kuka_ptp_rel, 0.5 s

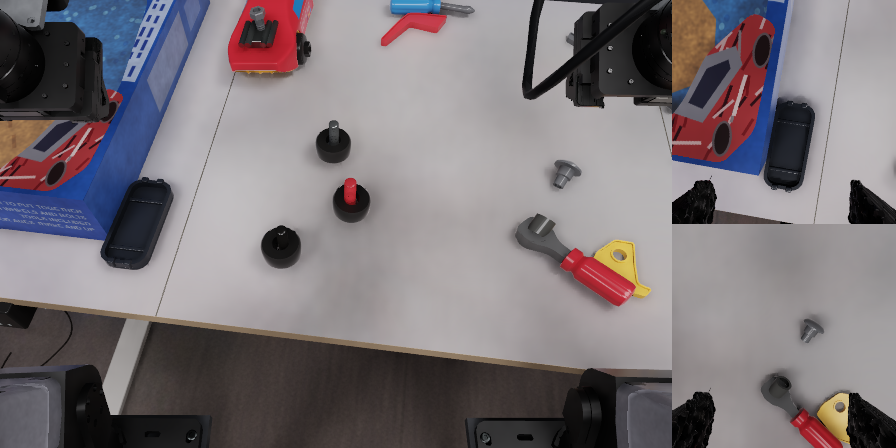R joints -1 64 67 -63 0 0, 268 -236 221, 51 -2 -86, -3 -100 0, 66. L joints 2 65 66 -64 -1 1, 261 243 206, 45 3 -89, 3 -100 -2, 65. Camera -84 -3 555, 53 1 -85, 1 -100 -1

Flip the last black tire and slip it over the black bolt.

R: GRIP(66.0)
L: PTP_REL {A1 0.02, A2 0.12, A3 0.20, A4 -0.12, A5 -0.11, A6 0.08}
L: GRIP(65.7)
